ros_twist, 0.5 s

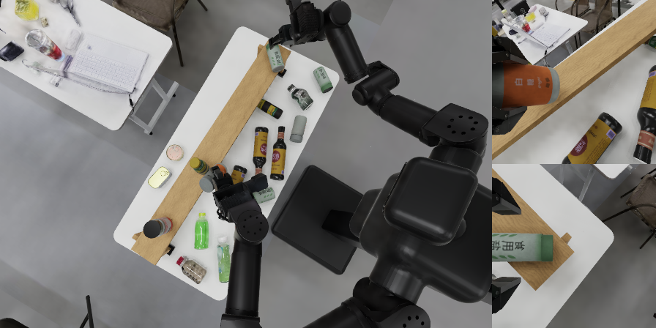R 587 -420 233, 34 -6 -94, -68 -70 -20, 80. L 529 161 260, 57 -18 -80, -57 62 -54, 52. Camera 397 176 1124, 7 -12 -99, -86 -51 0

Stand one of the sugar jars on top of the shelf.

right_twist: {linear: {x: 0.000, y: 0.003, z: 0.001}, angular: {x: 0.01, y: 0.00, z: 0.00}}
right_gripper: {position: 0.079}
left_twist: {linear: {x: 0.017, y: 0.071, z: -0.029}, angular: {x: 0.46, y: -0.19, z: -0.52}}
left_gripper: {position: 0.032}
